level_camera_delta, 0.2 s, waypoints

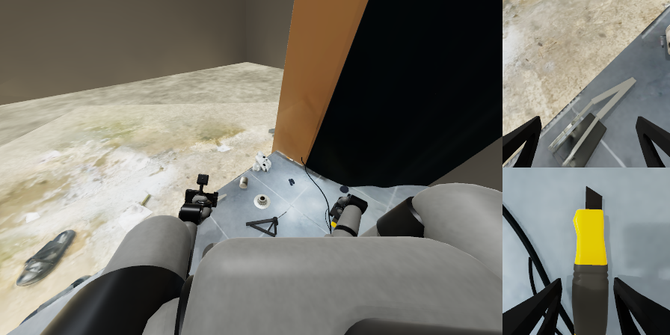R 463 724 340, 22 94 26, 76 0 -65, 49. L -228 575 383, -14 66 73, 98 20 1, 89. Base. Camera 747, 0 71 70, 100 0 0

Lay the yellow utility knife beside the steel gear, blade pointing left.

R499504500500500500500 L500500500500500500500 B500499500
